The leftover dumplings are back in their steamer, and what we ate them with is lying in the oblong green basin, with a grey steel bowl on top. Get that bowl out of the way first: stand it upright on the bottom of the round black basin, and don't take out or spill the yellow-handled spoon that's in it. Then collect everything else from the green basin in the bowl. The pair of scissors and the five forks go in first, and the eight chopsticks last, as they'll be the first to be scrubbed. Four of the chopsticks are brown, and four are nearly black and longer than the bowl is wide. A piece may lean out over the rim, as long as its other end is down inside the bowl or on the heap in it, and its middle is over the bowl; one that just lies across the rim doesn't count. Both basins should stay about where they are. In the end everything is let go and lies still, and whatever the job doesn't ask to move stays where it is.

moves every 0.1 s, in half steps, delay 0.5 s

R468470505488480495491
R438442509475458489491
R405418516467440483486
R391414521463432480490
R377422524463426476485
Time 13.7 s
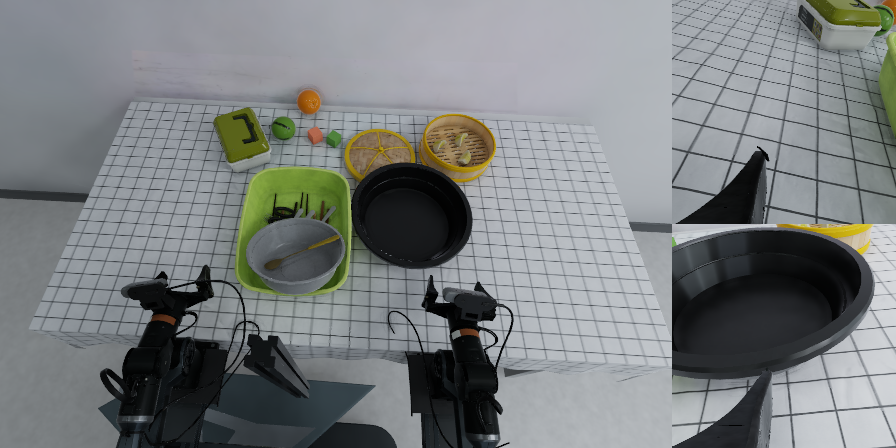C561 R571700324510538592599505487098 L416699329497536593598482510100

R369432524465424476489
R359444518469424473486
R350454513471422473490
R340466501473422475486
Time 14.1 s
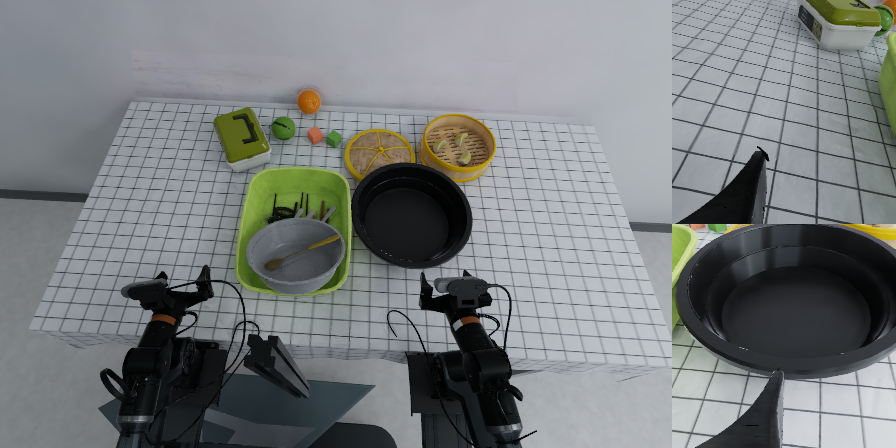C561 R558689327488551585599498515083 L416699329497536593598482510100

R338476493475420473490
R333490478477420475487
R332498464479420477491
R338512449481424479488
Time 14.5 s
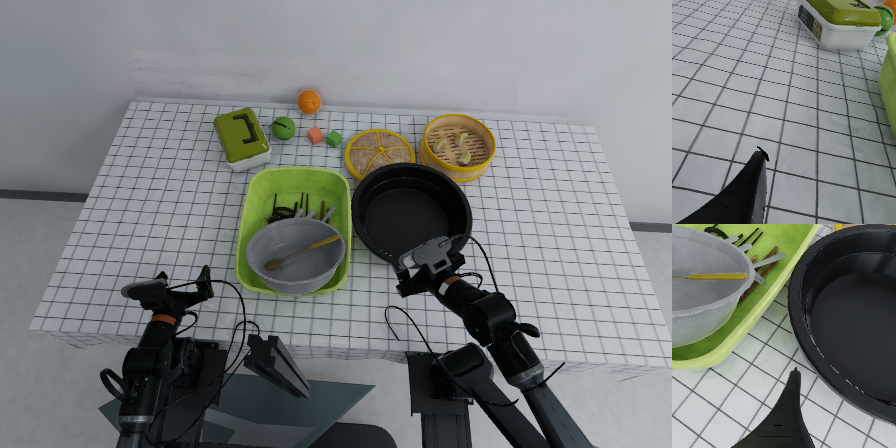C561 R534678330463569563582493556065 L416699329497536593598482510100

R343518437483426481491
R369522436485436485491
R395524439487446487495
R440516461492468490500
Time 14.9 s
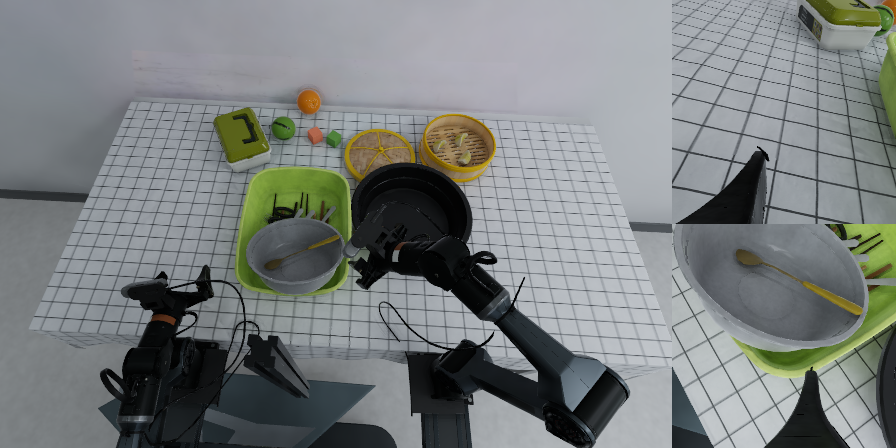C561 R506675328453582533548493587049 L416699329497536593598482510100

R473508479496484494500
R492504492498494498500
R496502496
hold
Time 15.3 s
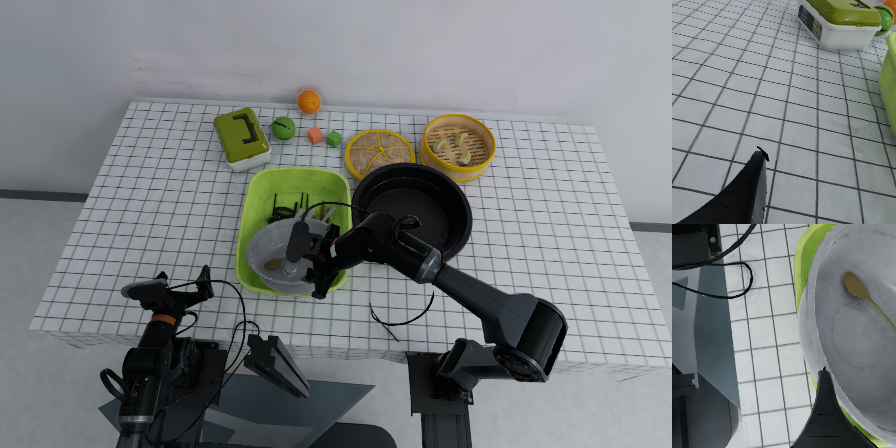C561 R483678318453588507512498599037 L416699329497536593598482510100

hold
R490520502
R480538505
R468558505
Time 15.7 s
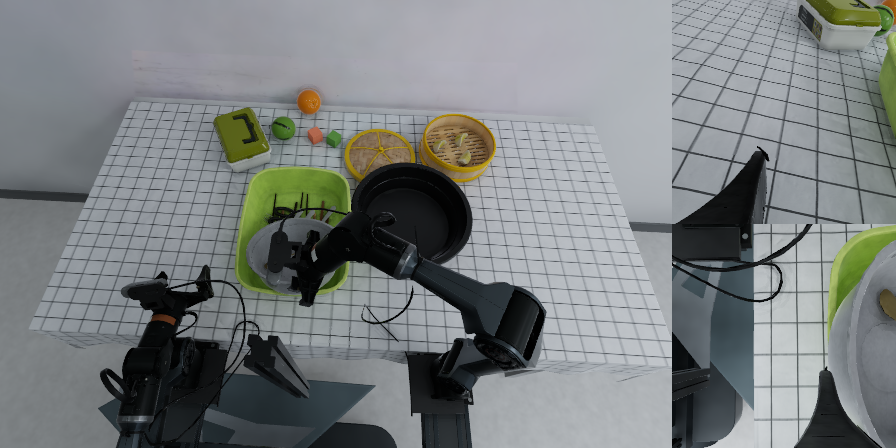C561 R479679316454589503506500600037 L416699329497536593598482510100

R460574504
R464566502
R472552503
R484528503
R492512502
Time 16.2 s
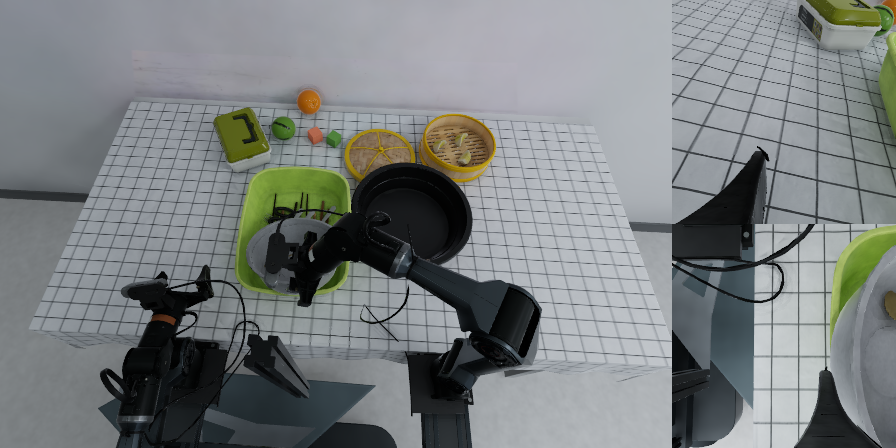C561 R477684316455589502505500600037 L416699329497536593598482510100

R496504500
R498504500
R498504500
R498502500502502502485
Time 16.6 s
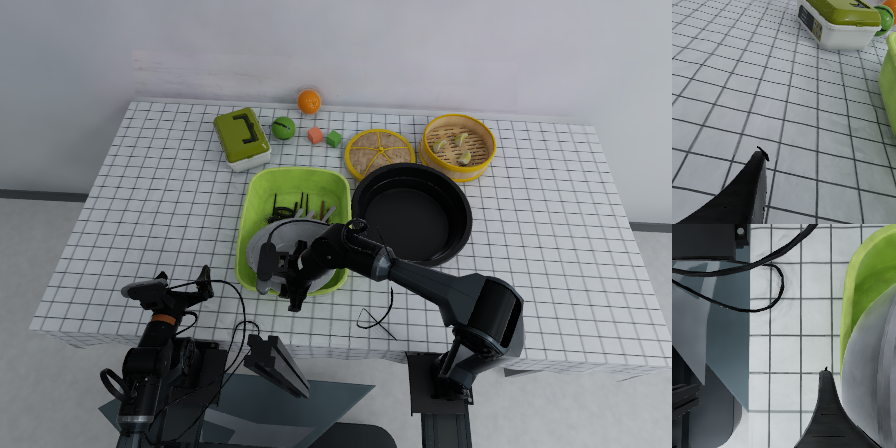C561 R472693317455589502505501600037 L416699329497536593598482510100

R500500500502502502485
R502500500502500502470
R502496500500500502477
R502496500500500500490
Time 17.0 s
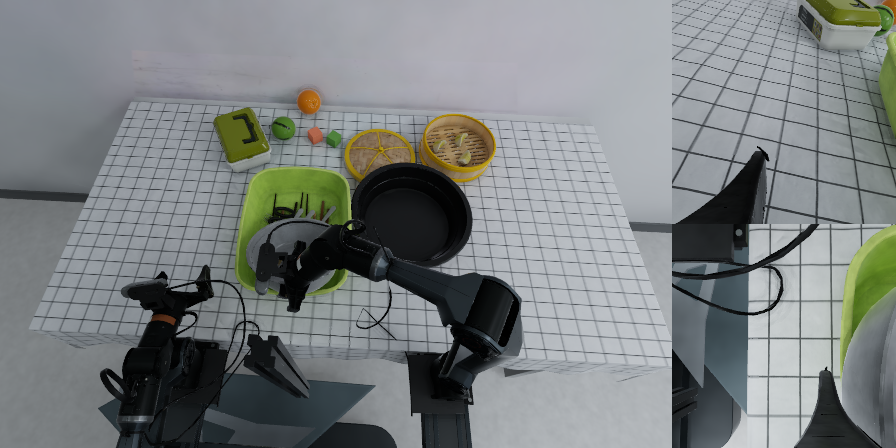C561 R472693317455589502505500600037 L416699329497536593598482510100

R504496498500500500492
R504496498500500500492
R504496498500500500492
R504492500512500499492
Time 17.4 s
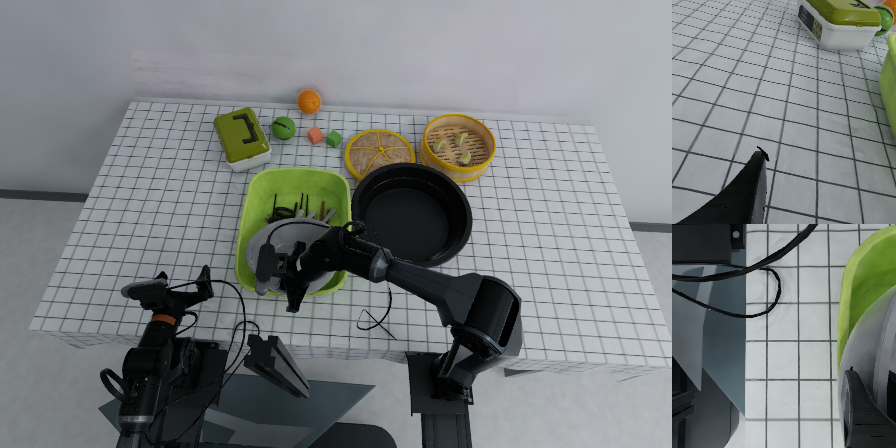C561 R472693317454589503506500600008 L416699329497536593598482510100

R504488504522500501492
R502482506532500501492
R499478512538498502492
R497474518542498504492
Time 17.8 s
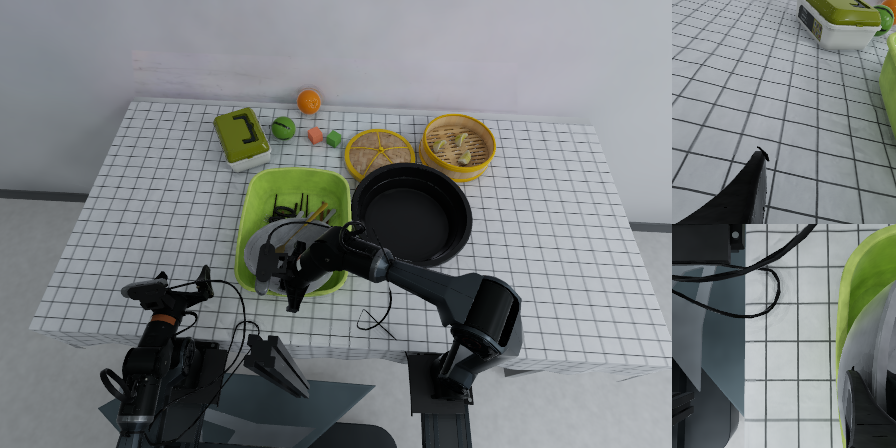C561 R472693317454589503506500600008 L416699329497536593598482510100

R493468522544498506492
R489462525544500510492
R487458525545500512492
R485460523533498513492
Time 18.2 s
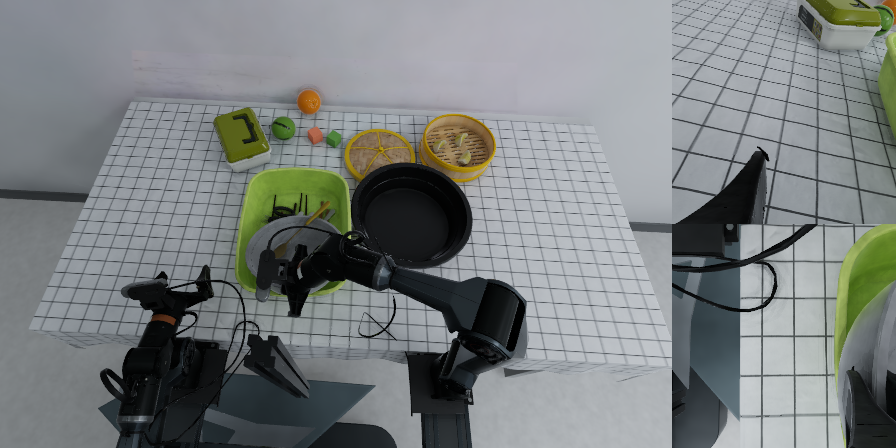C561 R473694316457589512506489599008 L416699329497536593598482510100

R485462519523498511492
R485466515515496511492
R485468513510496510492
R484470511510496510492
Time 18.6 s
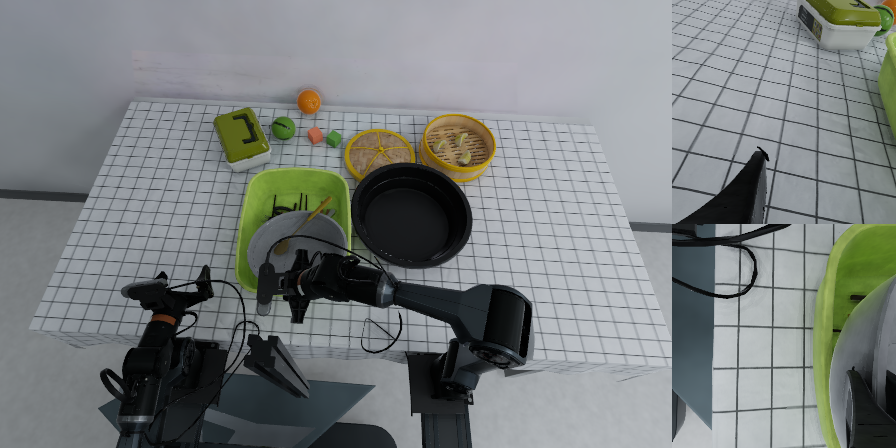C561 R475693317458586529505470595008 L416699329497536593598482510100

R484470511510496510492
R486472511508496510493
R488476509506498508492
R492484504504498506493
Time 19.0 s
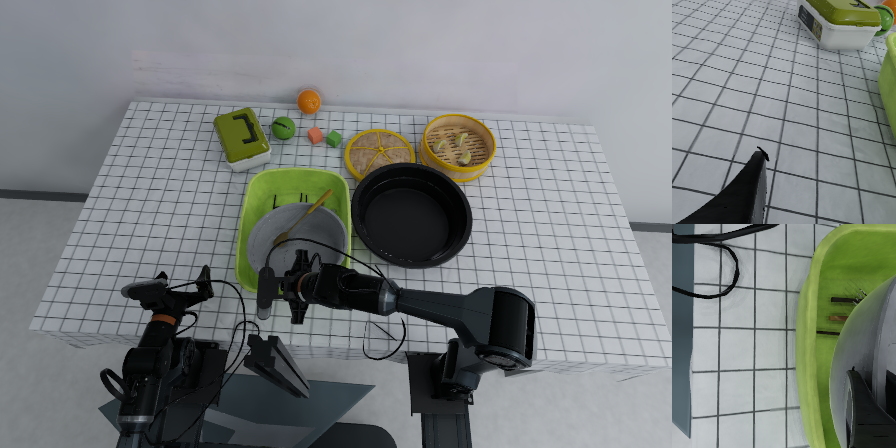C561 R474692318458584534506465594008 L416699329497536593598482510100

R496494502
hold
hold
hold
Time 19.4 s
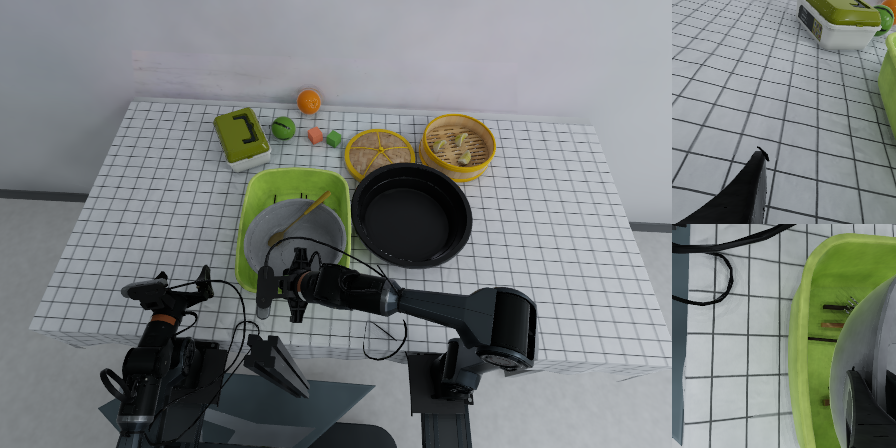C561 R473689319455582536505462592008 L416699329497536593598482510100

hold
hold
hold
R529496521504516496493
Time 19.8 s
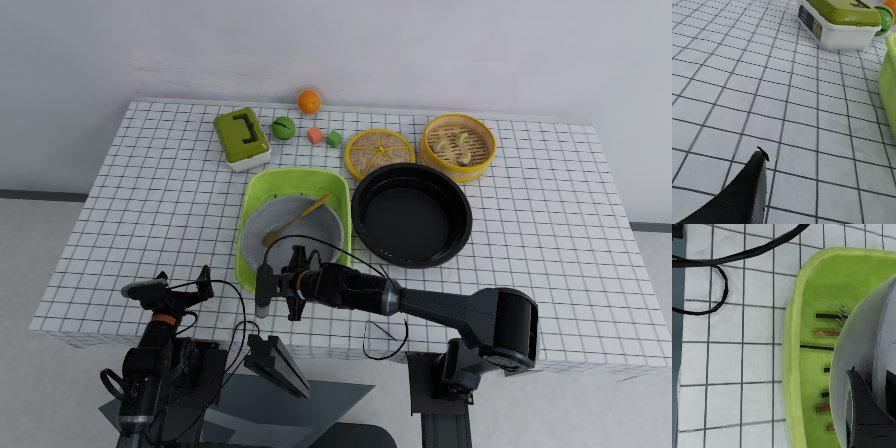C561 R472688319453580537506461592008 L416699329497536593598482510100

R554488542508530496493
R589484566512548493493
R614486581512558491493
R630494590510562490493
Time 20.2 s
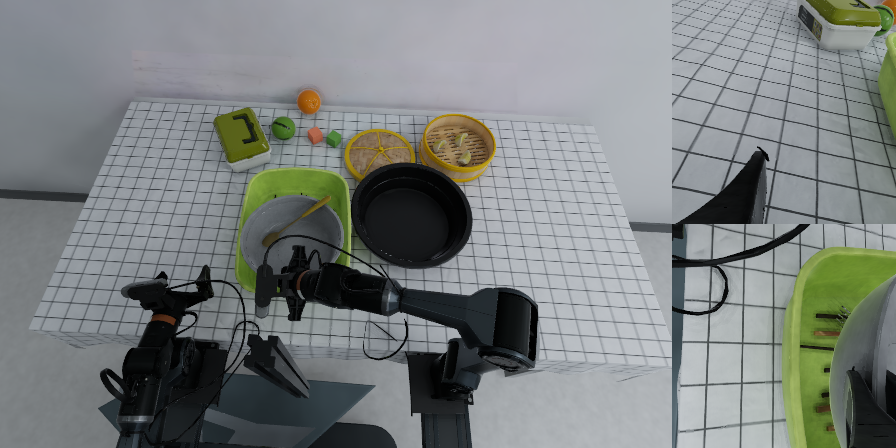C561 R472688319453580537506461592008 L416699329497536593598482510100

R636500592506560490493
R638512590502556492493
R638518588500552492493
R634540582498550494493
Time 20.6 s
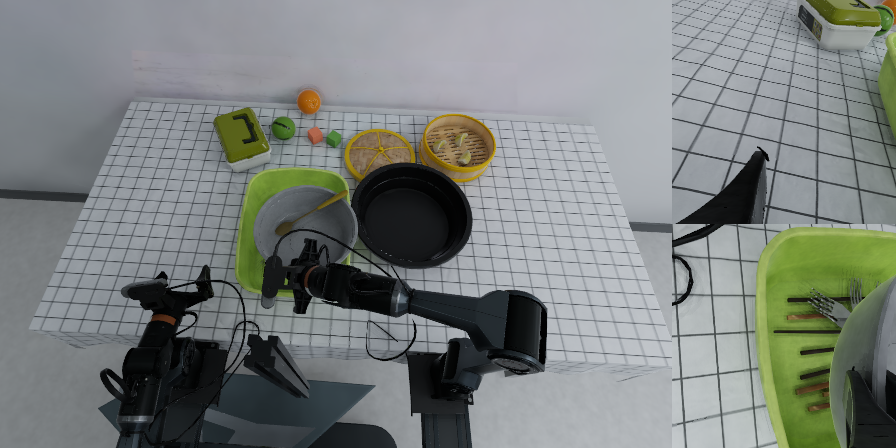C561 R482684327461578550522455587008 L416699329497536593598482510100

R626556578498548494493
R611580571498542496493
R599596568498538498493
R583608558498532496493
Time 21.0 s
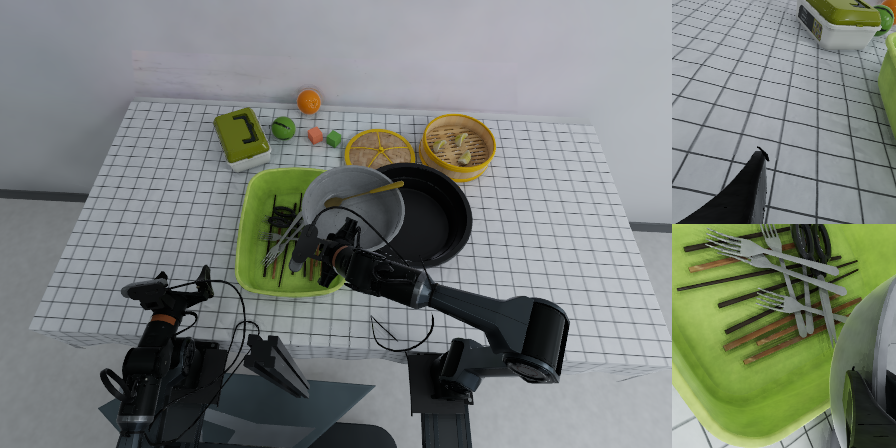C561 R503684343480576561547452575008 L416699329497536593598482510100

R572612549496530496493
R547596530496520496493
R531582515498512496493
R518552505498506496493
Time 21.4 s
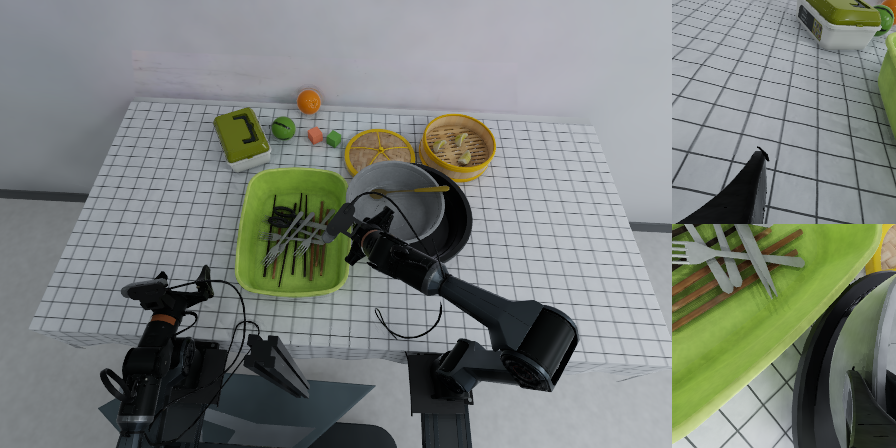C561 R522693355496576565563452561008 L416699329497536593598482510100

R516532501498506496493
R516518499496506494514
R520516497496506492513
R522518497496506492510
